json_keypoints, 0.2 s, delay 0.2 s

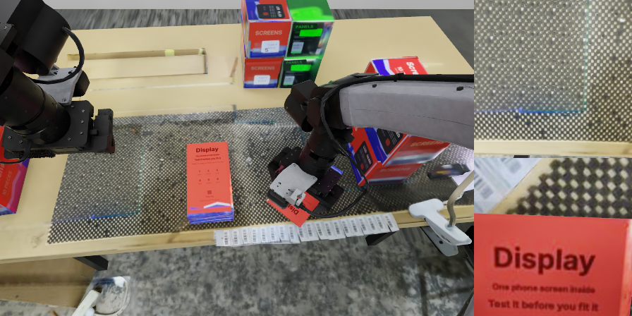R 296 -134 20, -20 17 -96, 68 73 -1, 93. L 316 240 178, 25 2 -97, 6 -100 0, 93. Camera 52 5 555, 54 -3 -84, -3 -100 2
{"right": {"points": [319.8, -154.9, 136.1, 257.3, -175.7, 20.9, 334.6, -92.7, 19.7]}, "left": {"points": [286.1, 237.4, 294.1, 319.4, 183.1, 177.7, 312.5, 296.0, 178.1]}}

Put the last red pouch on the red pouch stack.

{"right": {"points": [321.3, -154.0, 134.4, 258.3, -175.4, 19.4, 336.0, -92.0, 17.9]}, "left": {"points": [286.1, 237.3, 294.2, 319.4, 182.6, 177.8, 312.5, 296.4, 178.2]}}
